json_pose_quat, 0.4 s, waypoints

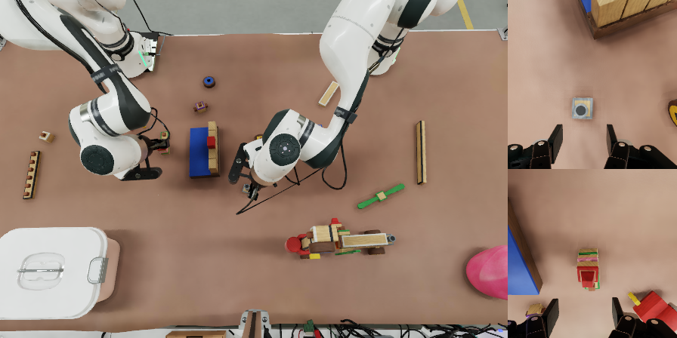R 420 -335 109, -54 -3 -84, 7 -100 -1, 63. L 565 10 75, -8 -21 -97, -95 32 1, 52. Camera 830 28 933, -35 -2 -94, 0 100 -2
{"right": {"position": [0.420, -0.335, 0.109], "rotation": [0.004, 0.959, 0.035, -0.280], "gripper": 0.063}, "left": {"position": [0.565, 0.010, 0.075], "rotation": [0.094, 0.582, -0.806, 0.063], "gripper": 0.052}}

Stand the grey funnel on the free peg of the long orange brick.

{"right": {"position": [0.420, -0.335, 0.110], "gripper": 0.064}, "left": {"position": [0.568, 0.002, 0.078], "rotation": [0.105, 0.576, -0.807, 0.077], "gripper": 0.051}}
